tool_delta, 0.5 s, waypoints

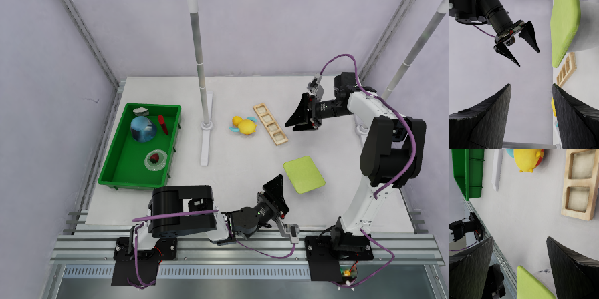R 212 712 506, -83 52 22, 56 80 23, 63. L 148 728 295, 78 0 62, 0 100 0, 49. Camera 847, -3 87 50, 100 4 0

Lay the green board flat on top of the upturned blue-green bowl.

R500500500500500500501 L498535539499497500499
